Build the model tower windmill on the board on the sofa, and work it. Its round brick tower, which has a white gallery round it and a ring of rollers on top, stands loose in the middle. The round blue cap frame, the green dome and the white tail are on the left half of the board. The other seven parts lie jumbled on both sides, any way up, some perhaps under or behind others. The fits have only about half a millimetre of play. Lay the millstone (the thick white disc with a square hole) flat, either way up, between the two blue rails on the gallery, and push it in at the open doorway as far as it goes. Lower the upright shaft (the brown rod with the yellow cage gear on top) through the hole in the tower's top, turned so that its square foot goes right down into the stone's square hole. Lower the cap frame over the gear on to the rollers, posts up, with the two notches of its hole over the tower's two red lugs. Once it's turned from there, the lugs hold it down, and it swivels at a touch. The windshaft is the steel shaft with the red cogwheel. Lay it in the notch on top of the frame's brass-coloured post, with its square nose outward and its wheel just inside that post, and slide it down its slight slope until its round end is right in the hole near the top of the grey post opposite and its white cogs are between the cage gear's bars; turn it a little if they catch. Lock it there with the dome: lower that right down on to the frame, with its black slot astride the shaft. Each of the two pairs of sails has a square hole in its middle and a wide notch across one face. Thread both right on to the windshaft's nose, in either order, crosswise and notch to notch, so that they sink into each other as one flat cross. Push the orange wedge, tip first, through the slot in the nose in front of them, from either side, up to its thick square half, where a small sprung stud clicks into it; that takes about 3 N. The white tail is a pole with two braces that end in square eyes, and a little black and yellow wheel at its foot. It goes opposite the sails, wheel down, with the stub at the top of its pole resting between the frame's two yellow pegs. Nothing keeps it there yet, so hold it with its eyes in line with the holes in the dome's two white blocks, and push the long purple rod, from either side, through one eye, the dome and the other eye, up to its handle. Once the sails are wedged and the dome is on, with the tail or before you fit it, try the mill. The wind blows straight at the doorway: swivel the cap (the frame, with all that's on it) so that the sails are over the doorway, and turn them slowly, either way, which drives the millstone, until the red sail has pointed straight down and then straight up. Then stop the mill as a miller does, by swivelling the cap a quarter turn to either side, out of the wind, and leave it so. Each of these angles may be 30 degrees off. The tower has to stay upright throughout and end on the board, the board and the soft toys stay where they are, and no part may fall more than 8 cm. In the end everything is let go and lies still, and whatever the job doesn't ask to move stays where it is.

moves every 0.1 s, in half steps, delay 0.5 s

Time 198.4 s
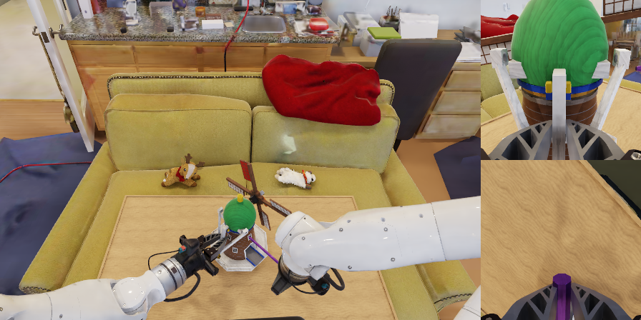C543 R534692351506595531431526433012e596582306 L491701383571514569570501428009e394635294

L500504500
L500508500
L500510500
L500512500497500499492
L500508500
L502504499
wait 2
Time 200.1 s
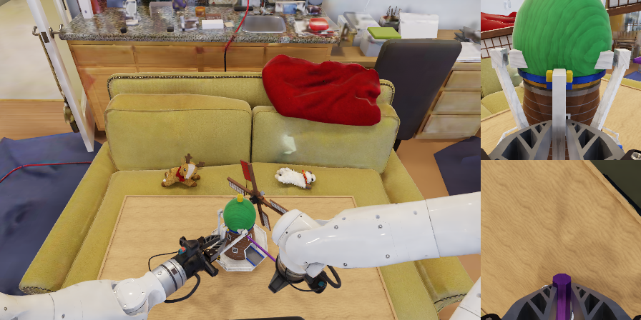C543 R532692352506595530431526433012e594581307 L490703384571515569570500429009e394636295

hold
hold
hold
R497500502
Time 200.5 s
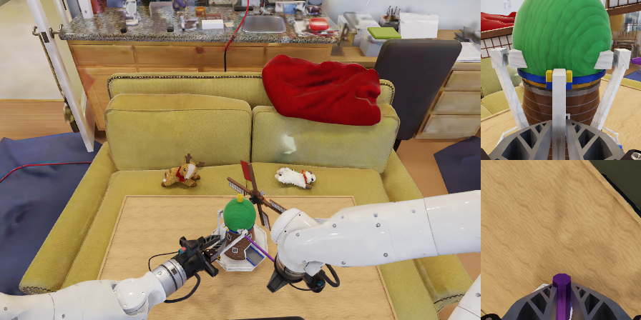C543 R531692352505595530431525432012e593581307 L490703384571515569570500429009e394636295

R495500503
R493502504
R493502504
R490500506
R486500508
R488500507e480486504
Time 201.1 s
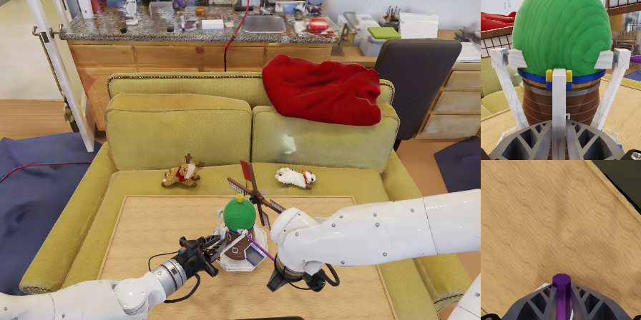C543 R531692352506595530431525432012e593580307 L490703384571515569570500429009e394636295

R488500507e480486504
R490500508
R490500506
R490500506
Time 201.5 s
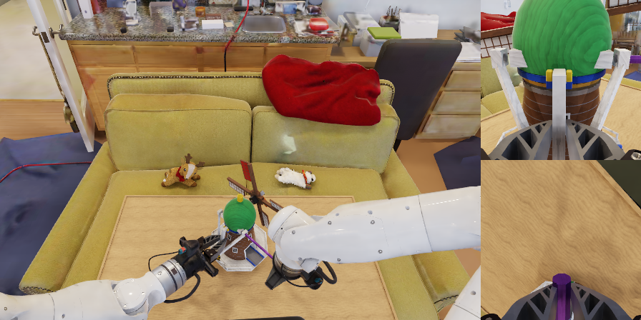C543 R530692354506595530431526433012e591580308 L490703384571515569570500429009e394636295

R487500510
R489500509
R485498510
R485498510
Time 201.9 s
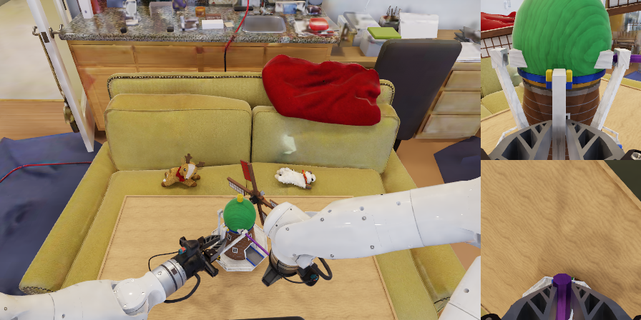C543 R528692355506595530431526432012e588578309 L490703384571515569570500429009e394636295

R487498510e481488504
R488498507e480488502
R489498509
R489500509
